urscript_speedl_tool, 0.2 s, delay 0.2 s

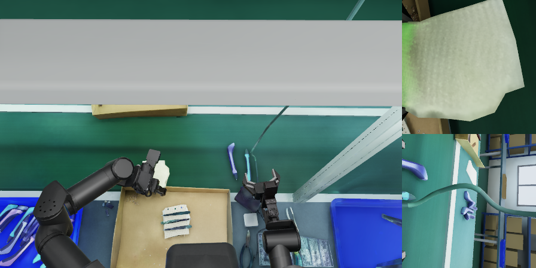R 231 1231 394, -13 27 95, 99 -2 14, 107. L -213 1282 320, 0 100 1, 97 0 -24, 92. Camera 1356, 0 91 41, 100 0 0

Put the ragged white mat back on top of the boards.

speedl(in_tool([0.000, 0.000, 0.000, 0.00, 0.00, 0.00]), a=5) # right
rq_move(0) # right
speedl(in_tool([-0.095, 0.089, 0.000, 0.02, 0.02, -0.02]), a=5) # left
rq_move(68) # left
